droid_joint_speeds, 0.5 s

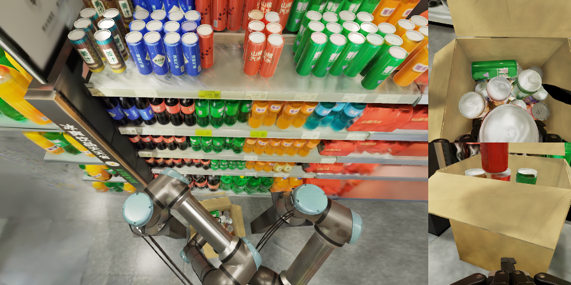R joints -126 40 46 -140 -137 -45, -228 -84 267, 75 36 -55, 43 -90 0, 1. L joints -46 14 108 -197 -78 37, -42 26 425, 31 3 -95, 10 -99 1, 57. Camera -155 48 2001, 45 -3 -89, -6 -100 0

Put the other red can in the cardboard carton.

[0.00, 0.00, 0.00, 0.00, 0.00, 0.00, 1.00, 0.02, 0.36, -0.52, 0.13, -0.03, 0.03, 0.80]
